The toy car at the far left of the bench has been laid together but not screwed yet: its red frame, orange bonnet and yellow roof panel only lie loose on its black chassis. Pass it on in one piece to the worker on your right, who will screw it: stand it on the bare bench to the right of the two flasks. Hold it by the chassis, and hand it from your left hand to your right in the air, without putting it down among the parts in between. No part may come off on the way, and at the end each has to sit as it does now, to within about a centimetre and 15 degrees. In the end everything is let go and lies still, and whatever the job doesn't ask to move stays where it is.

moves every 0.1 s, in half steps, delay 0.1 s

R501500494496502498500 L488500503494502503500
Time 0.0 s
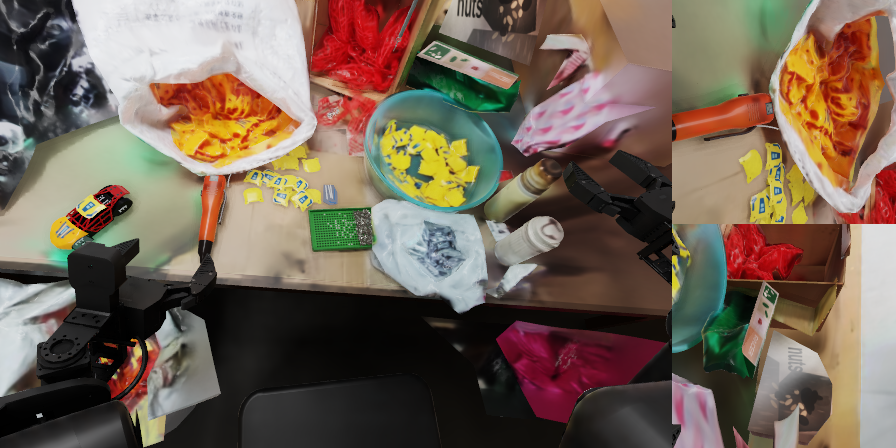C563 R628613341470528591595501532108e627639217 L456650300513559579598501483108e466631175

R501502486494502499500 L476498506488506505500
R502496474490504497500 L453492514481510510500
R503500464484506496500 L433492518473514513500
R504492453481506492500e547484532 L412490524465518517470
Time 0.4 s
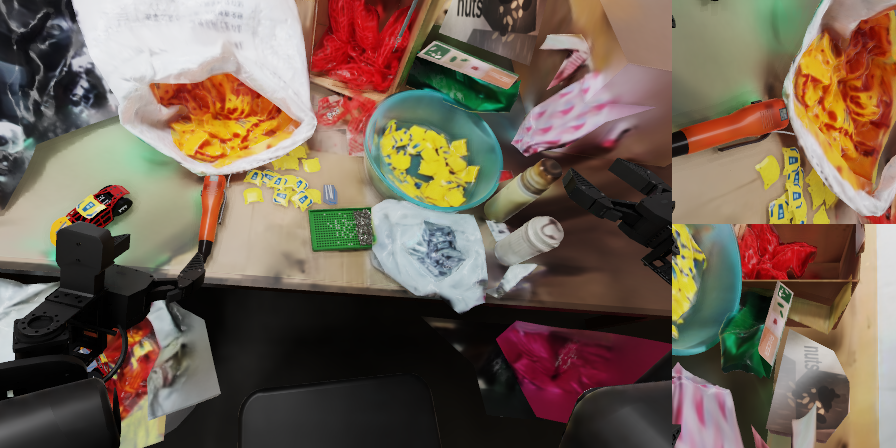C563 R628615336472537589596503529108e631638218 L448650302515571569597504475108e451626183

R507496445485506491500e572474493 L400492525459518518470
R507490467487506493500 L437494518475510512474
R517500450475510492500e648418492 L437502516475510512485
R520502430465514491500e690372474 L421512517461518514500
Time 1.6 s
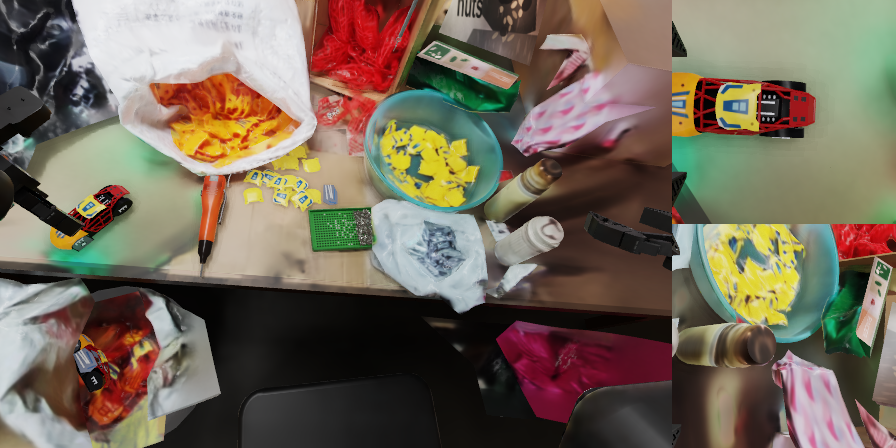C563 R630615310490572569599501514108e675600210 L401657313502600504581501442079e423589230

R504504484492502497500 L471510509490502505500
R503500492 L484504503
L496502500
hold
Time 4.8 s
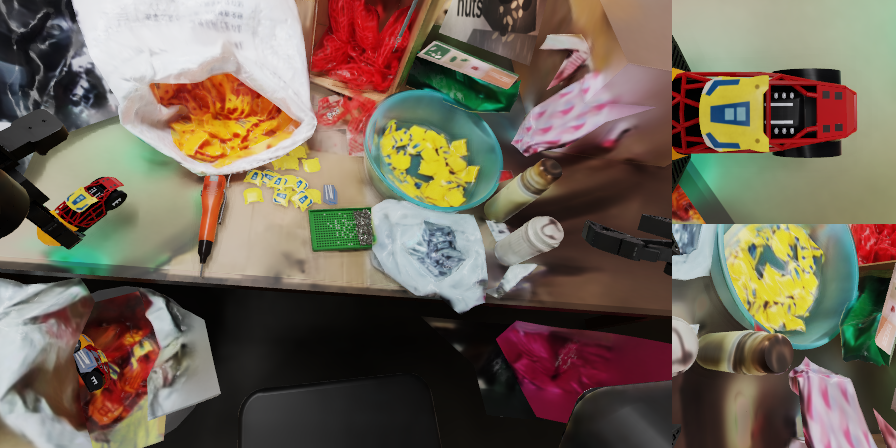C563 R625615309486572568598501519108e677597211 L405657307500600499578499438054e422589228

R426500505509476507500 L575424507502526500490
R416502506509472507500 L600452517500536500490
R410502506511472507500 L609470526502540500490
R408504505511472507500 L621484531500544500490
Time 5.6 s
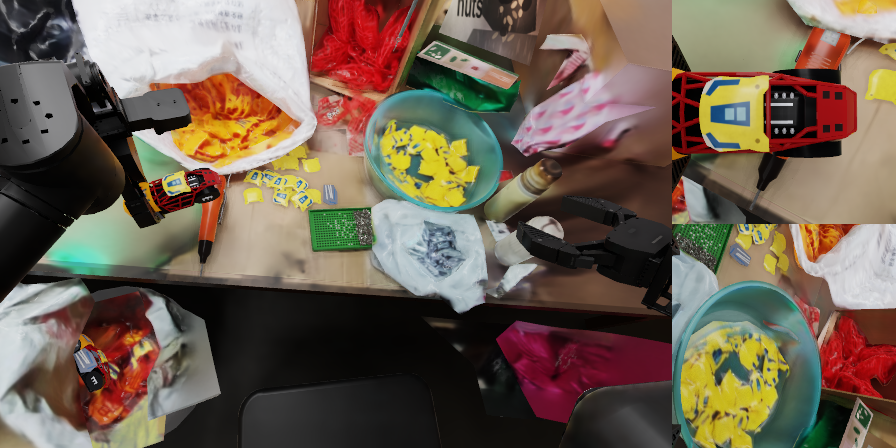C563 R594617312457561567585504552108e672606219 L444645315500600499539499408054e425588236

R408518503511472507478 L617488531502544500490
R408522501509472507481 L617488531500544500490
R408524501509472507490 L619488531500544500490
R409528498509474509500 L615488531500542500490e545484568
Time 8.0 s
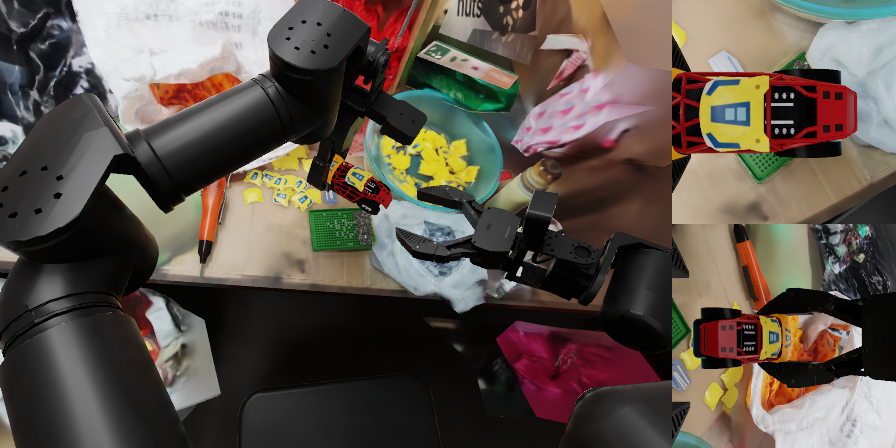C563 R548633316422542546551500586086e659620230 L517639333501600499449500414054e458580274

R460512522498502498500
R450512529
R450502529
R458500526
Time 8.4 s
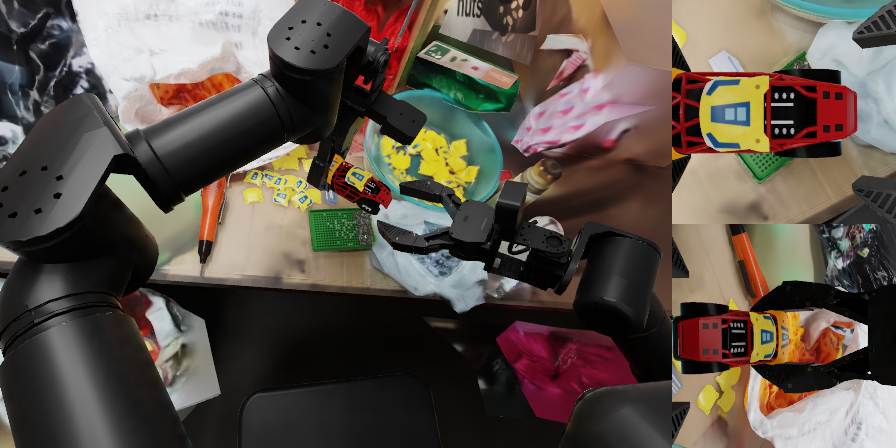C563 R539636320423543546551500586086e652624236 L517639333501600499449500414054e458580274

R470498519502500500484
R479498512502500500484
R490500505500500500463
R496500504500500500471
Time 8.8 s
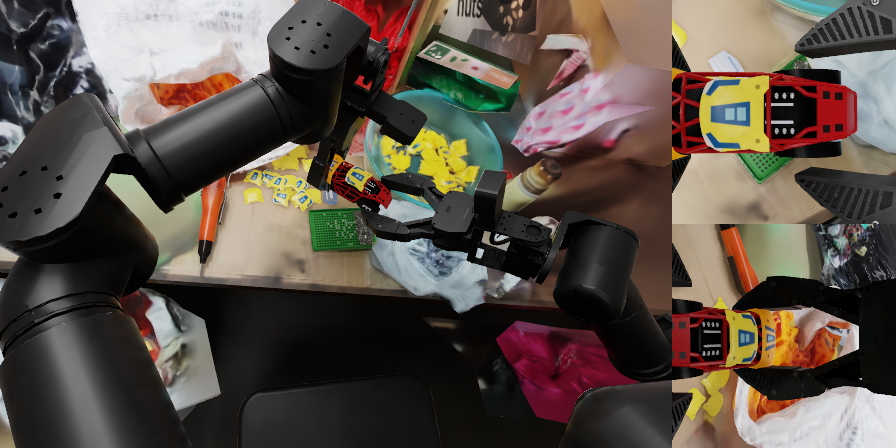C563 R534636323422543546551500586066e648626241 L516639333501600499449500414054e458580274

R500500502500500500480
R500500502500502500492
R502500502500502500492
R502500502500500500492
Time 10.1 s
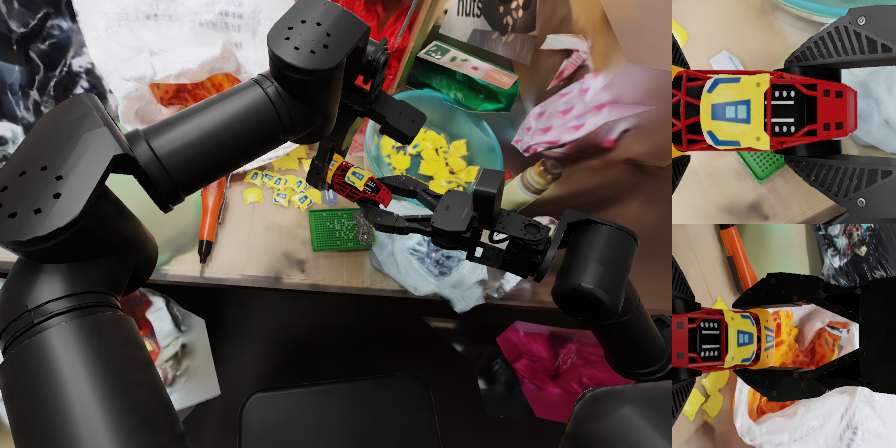C563 R535636324423543547552499586054e647626241 L516639334500600499449500414073e458580274

R496498496 L500500500500500500512
R496498496
hold
hold
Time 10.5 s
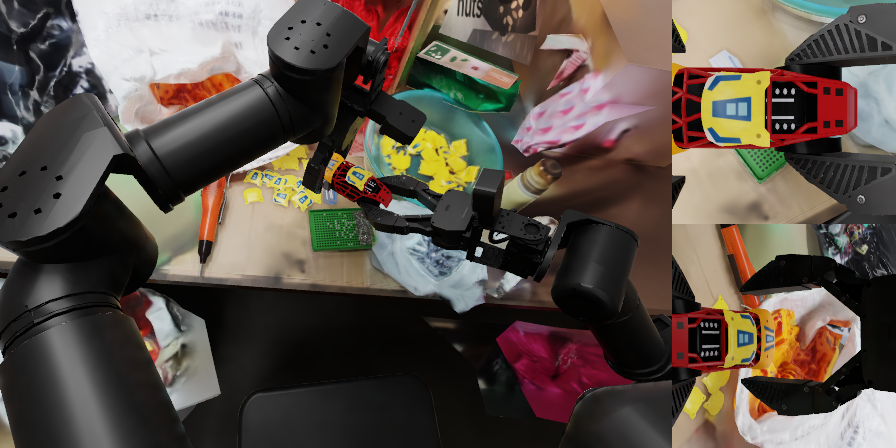C563 R535636324423543547551500586054e647626240 L516639333500600499449500414084e457579274

hold
R509496493 L494488505
R521492486 L489474507498500496500
R546486480 L471452511497498492500
R564480476500502502490 L453438514495496488500e471452489
R591472487500508500490 L432448500495492486500e449454473
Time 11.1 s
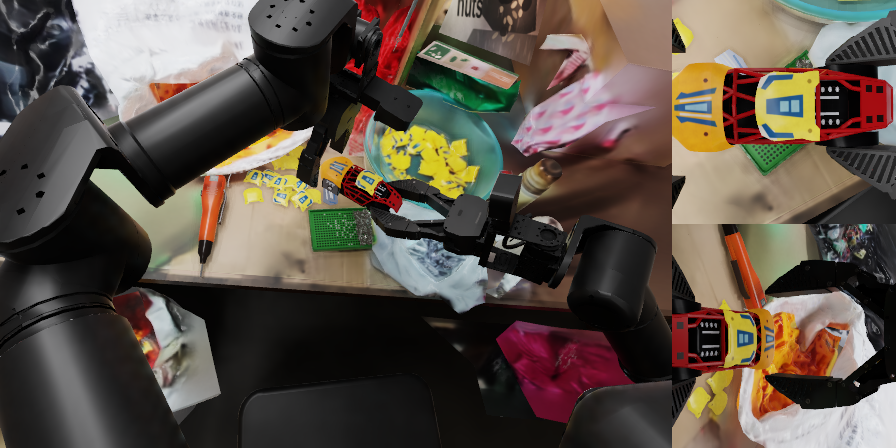C563 R540634320422542546551500586054e652624236 L513633334505600496448499414084e455577273

R608468496500512500490 L413464490497488490500
R617462509502516498490 L411486472495486490500
R620462513500516498490e538470436 L419490467495488488500
R620460515502516498490e528476437 L429494470495490490500
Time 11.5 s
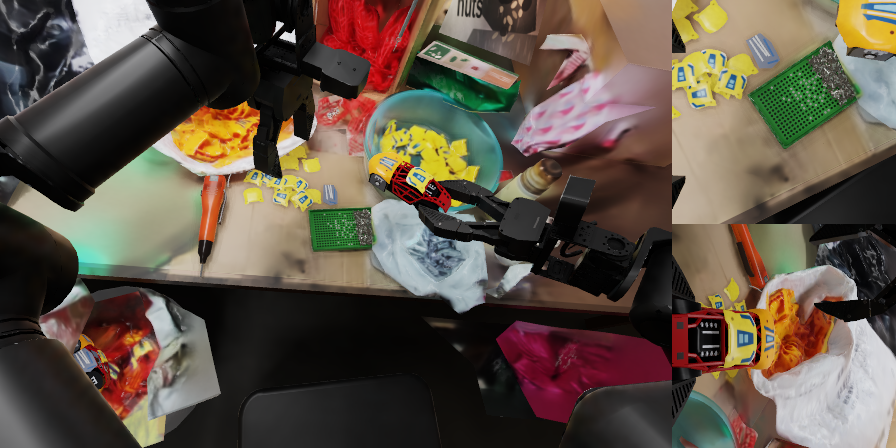C563 R564625320426542553559501581054e664617223 L495626330515599493457500410084e443572265

R622460519502518500490 L439496476497492492500e458484458
R622464515500518500490 L460496482497494494500e471480471
R626466514500518498490 L467496489
R626472512500518498490 L487500495
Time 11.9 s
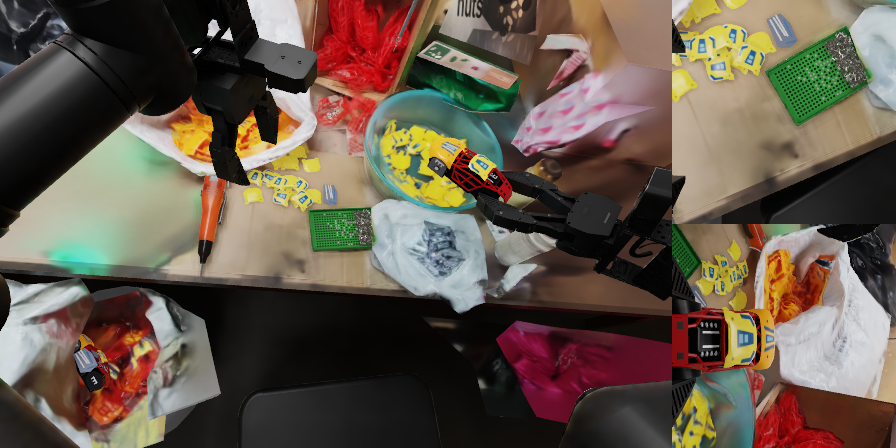C563 R584619322432542560566500575054e667613213 L486625326519598492461500408084e436570258

R628476514500518500490 L496502498
R630486512500518500490 L498500498
R634490512500520498490 L498500500e498480498
R631496508500518500490 Le498476498
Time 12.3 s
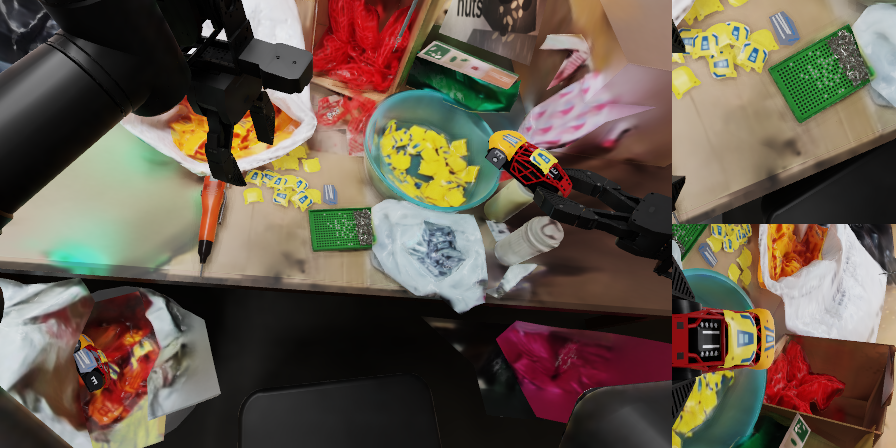C563 R612614324440542568575500566054e667611202 L486625325520598491460500408084e435570257

R631498506500518500490e489502467 L494500503
R631502506500518500490e489502473
R629498506500518500490
R631502506500518500490
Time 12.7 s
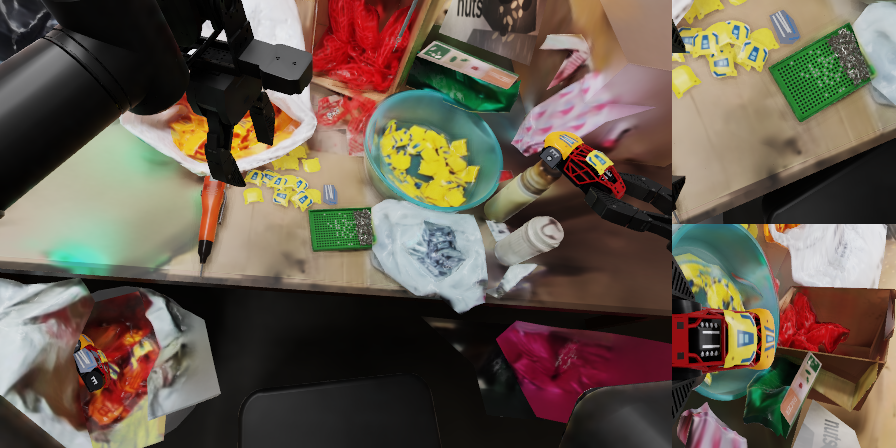C563 R637614325448542574582500557054e666610196 L485625326519598492461500408084e435567257

R631504504500516500490 Le500478498
R621524503500516500490 Le500478498
R613540504500516500490
R584572500498514502490
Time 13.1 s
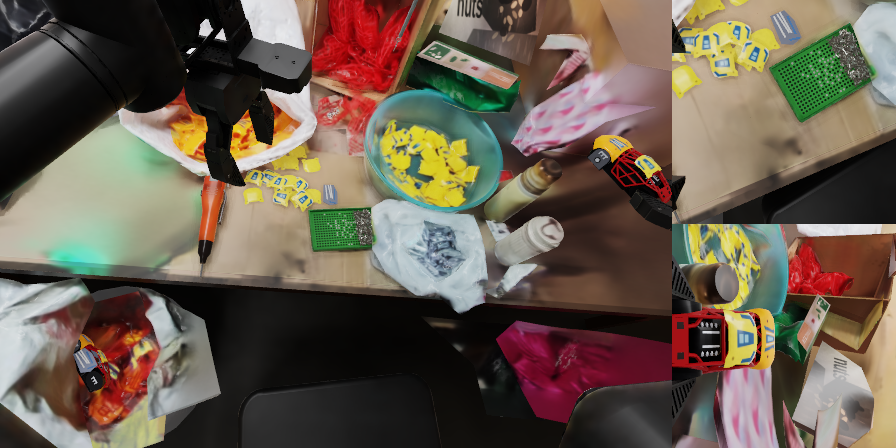C563 R661617326457542580588499548054e665610193 L485625326519598492461500408084e435565257

R564594500498512502490
R532616497496508502490
R512624497498506502490e461540496
R498626498e458544500 Le500480498
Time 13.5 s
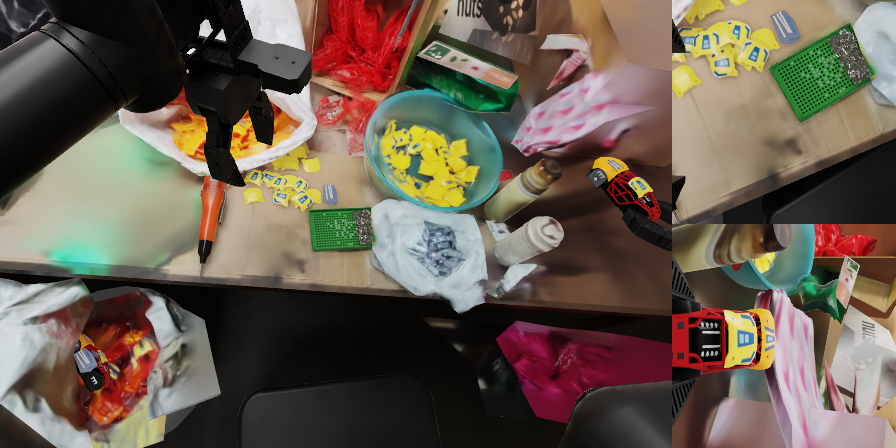C563 R670638326462543582591498542054e661614192 L485625326519598492461500408084e435565257

R494622499498504504490 Le500480498
R494606499
R494594499498504502490
R496574500
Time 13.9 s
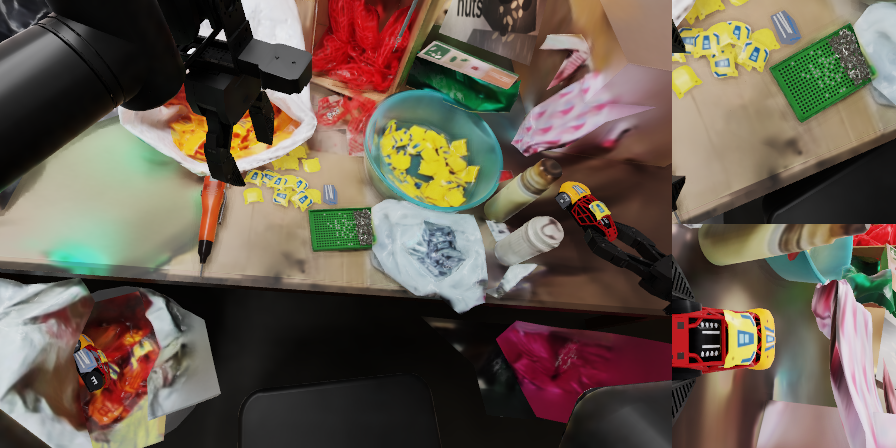C563 R669657326463543583591500541054e655620192 L485625326519598492461500408084e435563257

R496564500
R498544502
R498532502
R498514502 Le500484498
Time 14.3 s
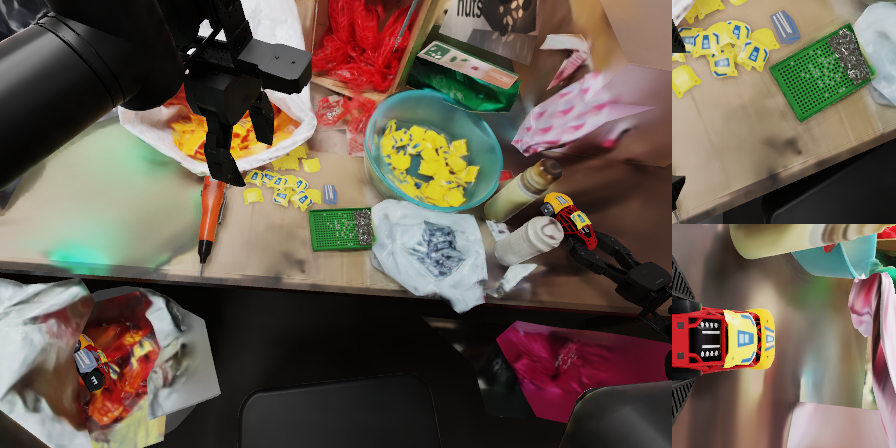C563 R669669326464543583592500540054e652623194 L485625326519598492461500408084e435562257

R500504500e490508501 Le500486498
hold
R502498502
R500496502
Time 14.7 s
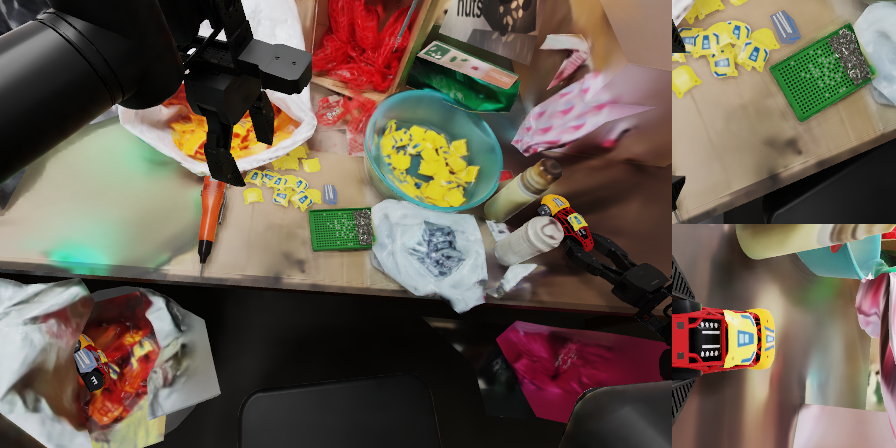C563 R669670325464543583592501540054e651624195 L485625326519598492461500408084e435561257

hold
hold
hold
hold
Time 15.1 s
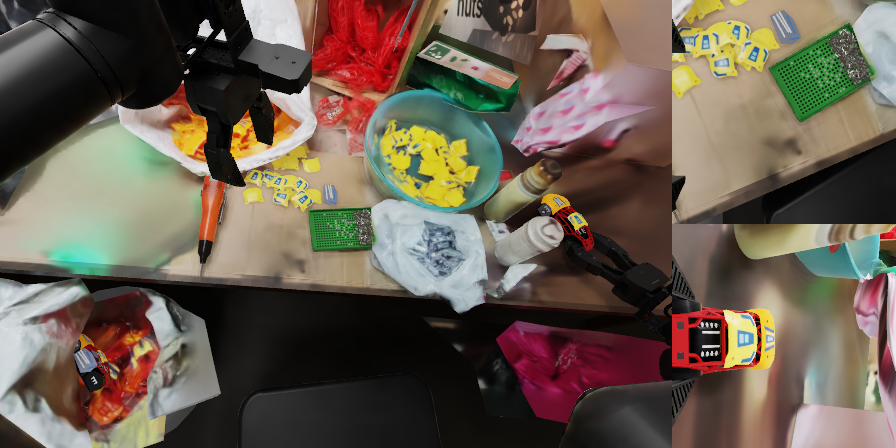C563 R669670325464543583592500540054e651624195 L485625326519598492461500408084e435561257

hold
R500504502
R500508500
R500514500
R498516498
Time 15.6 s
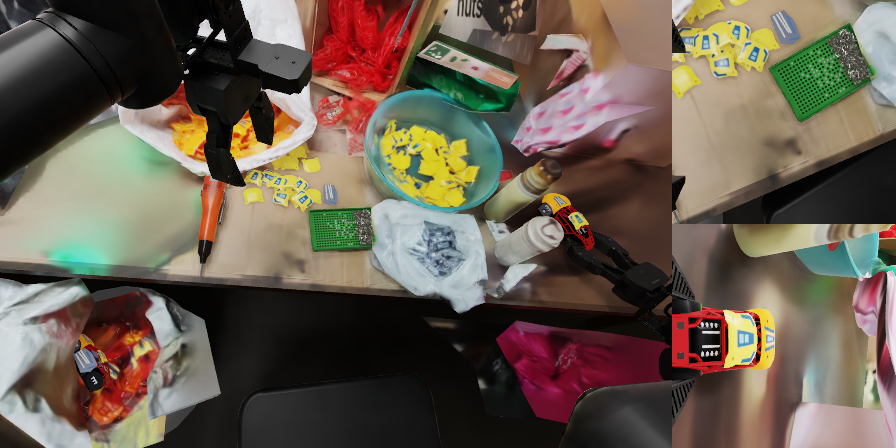C563 R669670326464542583592500540054e651624195 L485625326519598492461500408084e435561257

R498514498
R498514498
R498516498
R498516500
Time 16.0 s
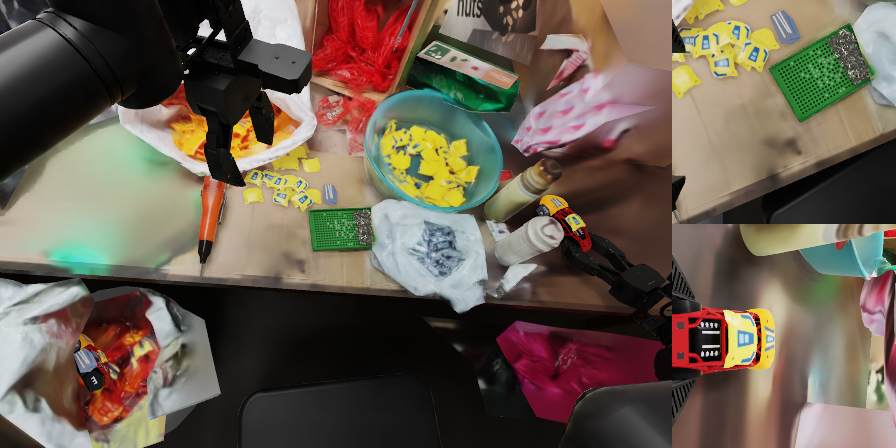C563 R669673326464542583592500540054e651625196 L485625326519598492461500408084e435561257

R498514500
R498514498
R498516498
R500500500500500500490
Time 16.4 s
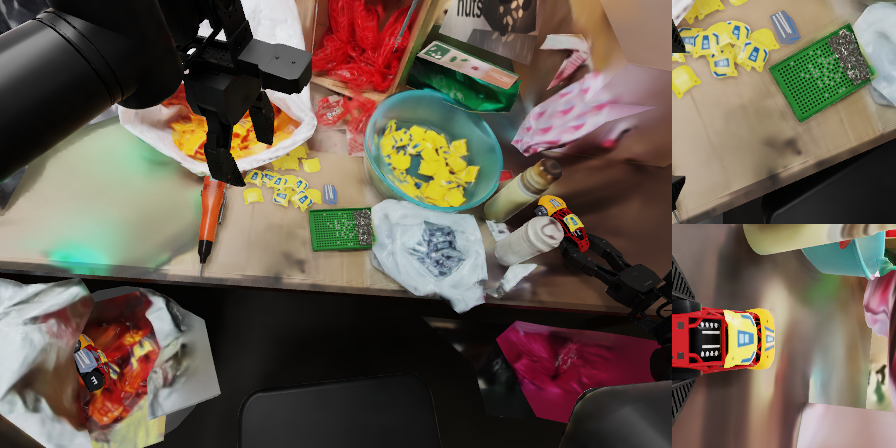C563 R669673326464541584592499540054e650625197 L485625326519598492461500408084e435561257

R500500500
hold
hold
R500502498500500500533
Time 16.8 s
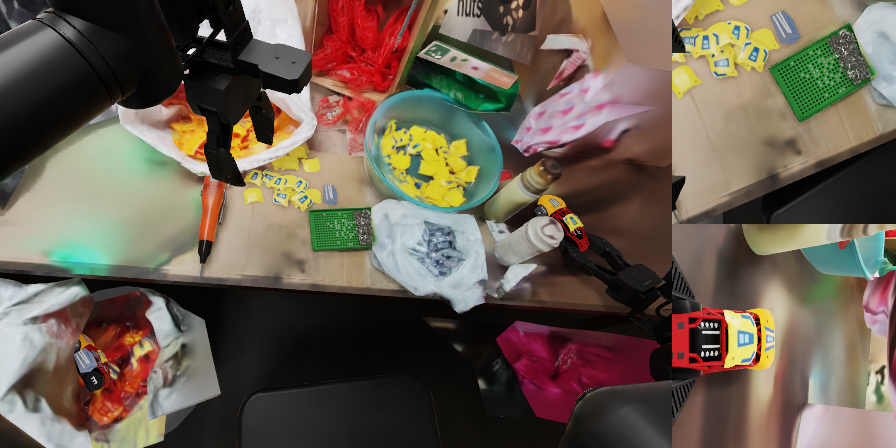C563 R669673326464542583592500540054e650625197 L485625326519598492461500408084e435561257

R500502498500500500533
R500504498500500500527
R500504498500500500511
hold
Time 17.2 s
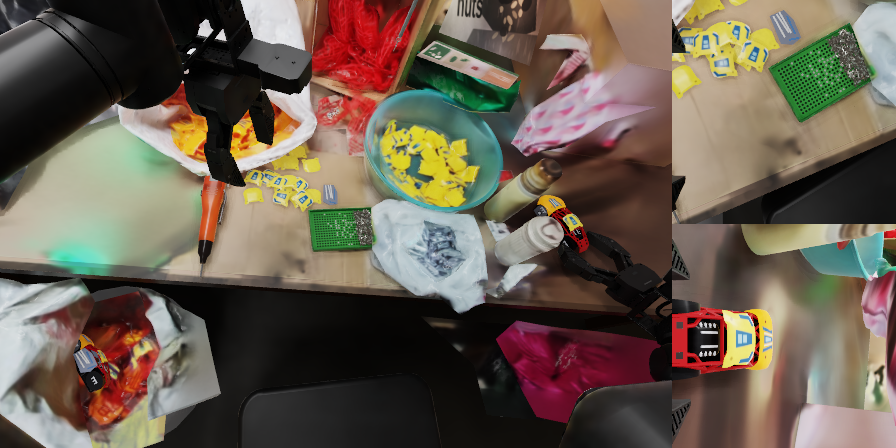C563 R669673326464541584592500540085e650625197 L485625326519598492461500408084e435561257

hold
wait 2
R503494492
R508488483
R515468468
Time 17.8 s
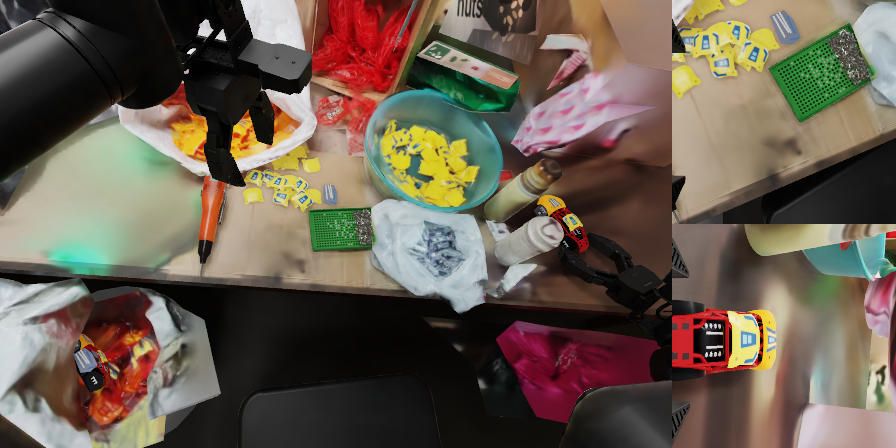C563 R670673325464542583592500540086e650624195 L485625326519598492461500408084e435561257

R518456460
R518444460
R517438462
R514440473
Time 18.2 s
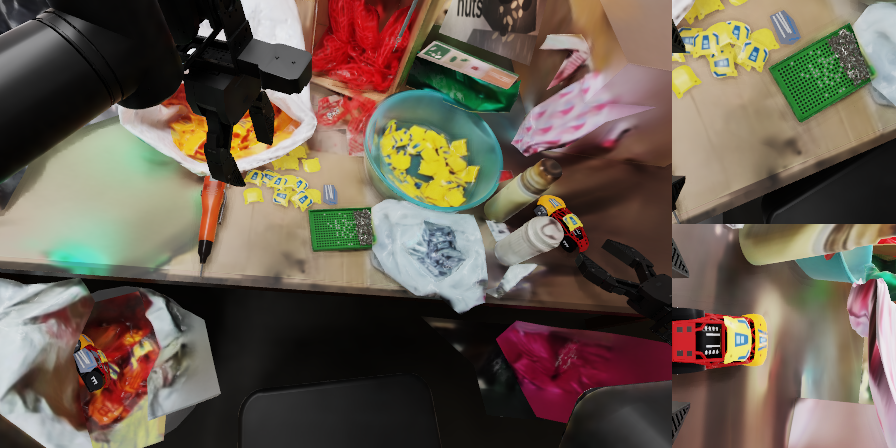C563 R673663317464541583592500540086e651621188 L485625326519598492461500408084e435561257

R512450479
R507464485
R505474489
R502486496
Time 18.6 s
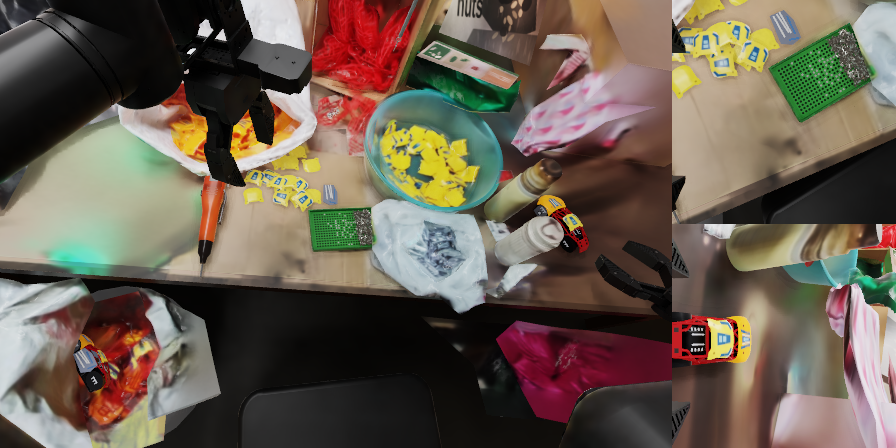C563 R674656314464542583592500540086e652618184 L485625326519598492461500408084e435561257

R500492500
R498496500
R500496500
hold
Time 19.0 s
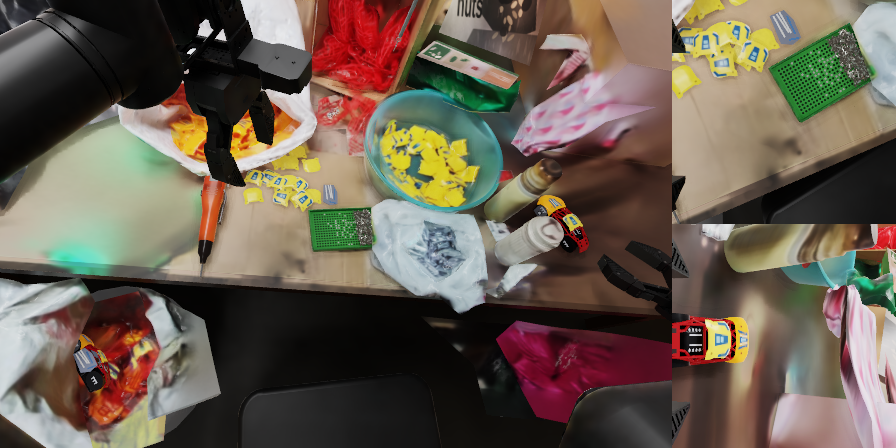C563 R674655314464542583592500540086e652618184 L485625326519598492461500408084e435561257

hold
hold
hold
hold
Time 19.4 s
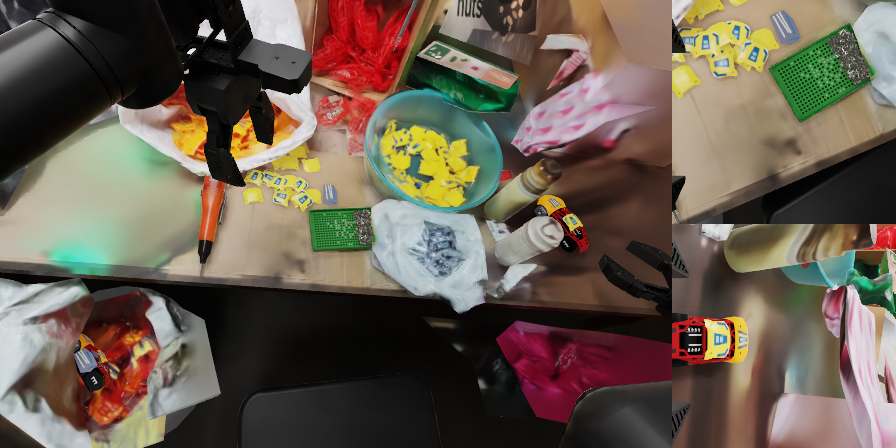C563 R674655314464541584592500540086e652618184 L485625326519598492461500408084e435561257

hold
hold
hold
hold
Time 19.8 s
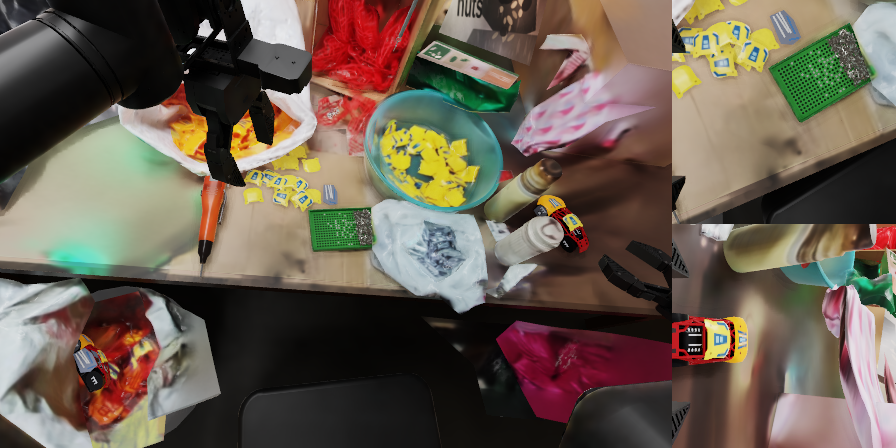C563 R674655314464541584592500540086e652618184 L485625326519598492461500408084e435561257

hold
hold
hold
hold
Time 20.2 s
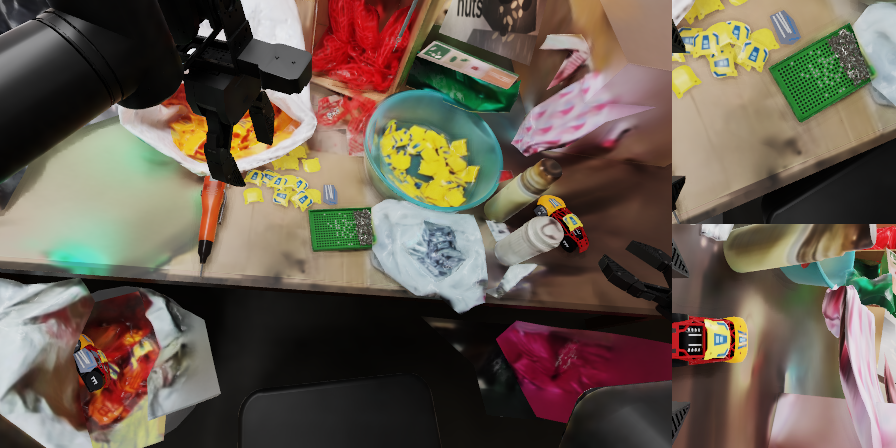C563 R674655314464541584592500540086e652618184 L485625326519598492461500408084e435561257

done
